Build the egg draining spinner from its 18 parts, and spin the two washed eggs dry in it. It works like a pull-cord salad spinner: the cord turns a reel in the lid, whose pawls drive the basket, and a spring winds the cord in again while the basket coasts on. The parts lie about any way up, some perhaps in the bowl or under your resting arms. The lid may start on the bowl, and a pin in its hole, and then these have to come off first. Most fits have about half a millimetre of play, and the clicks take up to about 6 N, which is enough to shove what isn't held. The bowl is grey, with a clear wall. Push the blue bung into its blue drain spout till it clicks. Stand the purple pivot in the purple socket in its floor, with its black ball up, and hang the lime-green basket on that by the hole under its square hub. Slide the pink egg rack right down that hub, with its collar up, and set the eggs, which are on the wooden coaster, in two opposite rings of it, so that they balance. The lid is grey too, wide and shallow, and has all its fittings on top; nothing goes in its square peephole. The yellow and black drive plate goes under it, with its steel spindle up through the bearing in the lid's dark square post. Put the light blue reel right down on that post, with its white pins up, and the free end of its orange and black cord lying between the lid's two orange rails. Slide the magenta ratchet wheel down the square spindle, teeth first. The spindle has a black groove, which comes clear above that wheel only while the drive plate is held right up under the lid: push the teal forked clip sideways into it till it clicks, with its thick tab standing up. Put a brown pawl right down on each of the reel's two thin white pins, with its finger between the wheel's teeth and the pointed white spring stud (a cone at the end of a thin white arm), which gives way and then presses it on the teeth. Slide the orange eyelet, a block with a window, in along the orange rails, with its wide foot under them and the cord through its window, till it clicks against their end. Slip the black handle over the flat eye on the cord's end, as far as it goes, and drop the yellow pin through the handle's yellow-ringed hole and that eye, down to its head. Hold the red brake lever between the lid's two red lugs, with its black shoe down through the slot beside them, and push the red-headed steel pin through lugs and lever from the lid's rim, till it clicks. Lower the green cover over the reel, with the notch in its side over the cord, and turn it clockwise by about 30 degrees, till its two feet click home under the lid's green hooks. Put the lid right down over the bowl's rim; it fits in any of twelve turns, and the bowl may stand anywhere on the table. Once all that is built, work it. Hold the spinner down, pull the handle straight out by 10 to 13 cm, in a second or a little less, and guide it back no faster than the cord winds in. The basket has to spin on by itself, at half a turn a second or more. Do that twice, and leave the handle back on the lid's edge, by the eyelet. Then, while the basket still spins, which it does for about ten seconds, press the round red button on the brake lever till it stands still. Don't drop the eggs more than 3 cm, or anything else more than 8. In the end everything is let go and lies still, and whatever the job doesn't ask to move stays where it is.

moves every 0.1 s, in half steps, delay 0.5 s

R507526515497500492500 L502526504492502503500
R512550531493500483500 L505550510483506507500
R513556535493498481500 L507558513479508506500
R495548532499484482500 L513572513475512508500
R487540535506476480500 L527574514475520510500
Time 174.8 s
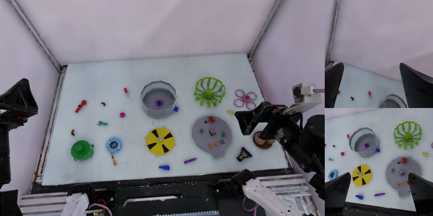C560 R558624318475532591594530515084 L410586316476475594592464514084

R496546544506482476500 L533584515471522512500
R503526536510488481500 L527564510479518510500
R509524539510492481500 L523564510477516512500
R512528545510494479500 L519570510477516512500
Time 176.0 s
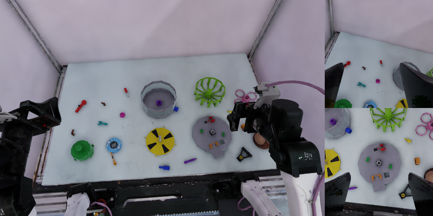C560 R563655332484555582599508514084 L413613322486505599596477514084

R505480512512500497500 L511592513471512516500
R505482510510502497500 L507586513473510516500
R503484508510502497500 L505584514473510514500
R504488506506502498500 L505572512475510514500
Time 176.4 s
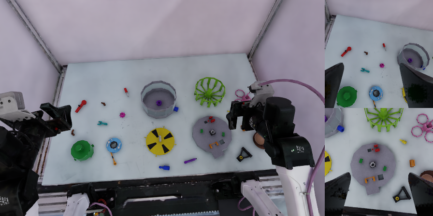C560 R565658336486556582599503515084 L415626324494520598598484510084

R502494502 L503564512479508512500
L505558510481508511500
L505546508485506509500
L504538506487506509500
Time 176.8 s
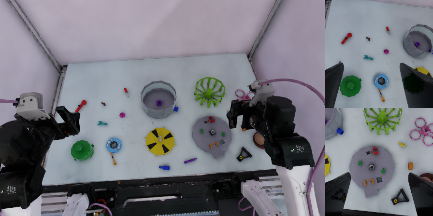C560 R565657337487553584599501515084 L417639326498533594599490506084

L504532504489506507500
L502530504491504507500
L504530504491504507500
L504530504491504507500
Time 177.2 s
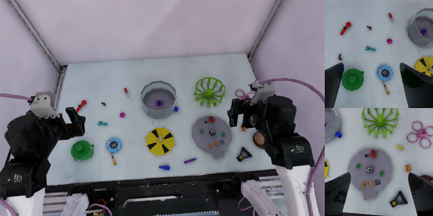C560 R565656338488552585599500514084 L418648328499543590600495503084

L504528504492506505500
L502524504494504505500
L500516502496504504500
L500512500
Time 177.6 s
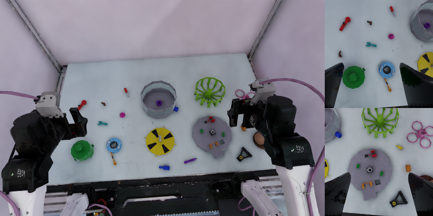C560 R565656338488552585599500514084 L418651328500547588600497502084

L500510500
L502510500
L500510500
L500508500
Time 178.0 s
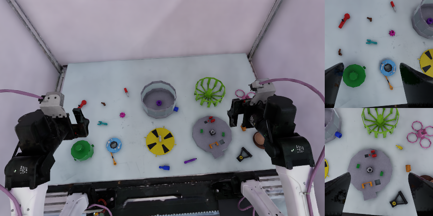C560 R565656338488552585599500514084 L419654329500550586600498501084

hold
hold
L502496500
L502496502
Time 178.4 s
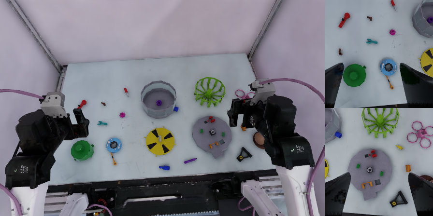C560 R565656338488552585599500514084 L419655329500551586600499500084

L502496502
L502496500
L502496500
L502496502
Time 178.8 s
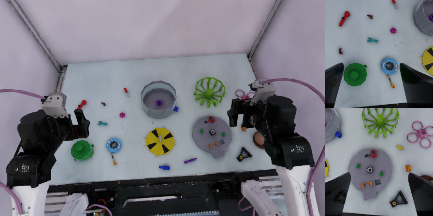C560 R565656338488552585599500514084 L418656329500552586600500500084

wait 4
R496516504496486494490
R494532505495472486490
R492544505491458481483
R490550505492452477489
R485550509492446475483
R481556507490442475490
